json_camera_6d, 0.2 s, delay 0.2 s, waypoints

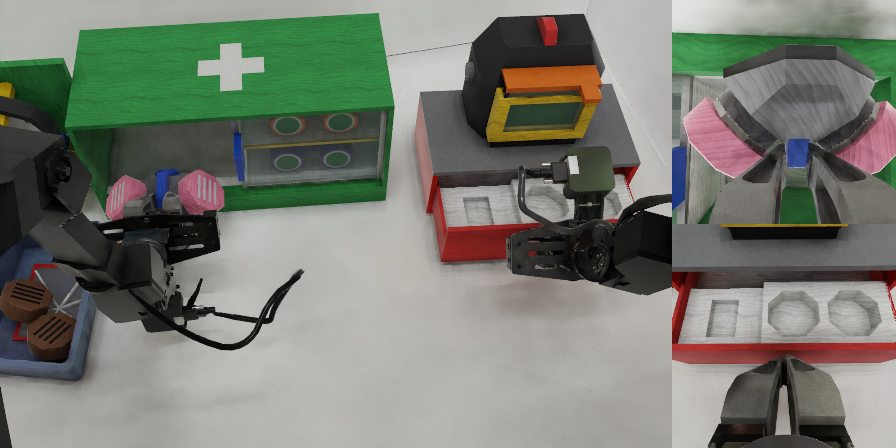R 260 19 889, -4 -11 99, 100 -4 3, 0. L -212 -30 888, -8 -49 87, -100 7 -5, 12. Camera 826, 0 -55 -83
{"right": {"position": [0.260, 0.019, 0.889], "rotation": [-0.038, -0.993, -0.113, 0.999, -0.042, 0.031], "gripper": 0.000}, "left": {"position": [-0.212, -0.030, 0.888], "rotation": [0.038, 0.871, 0.490, -0.996, 0.074, -0.054], "gripper": 0.012}}

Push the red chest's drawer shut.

{"right": {"position": [0.258, -0.023, 0.914], "rotation": [-0.028, -0.993, -0.114, 0.999, -0.032, 0.033], "gripper": 0.000}, "left": {"position": [-0.216, -0.083, 0.921], "rotation": [0.027, 0.874, 0.485, -0.996, 0.063, -0.058], "gripper": 0.000}}
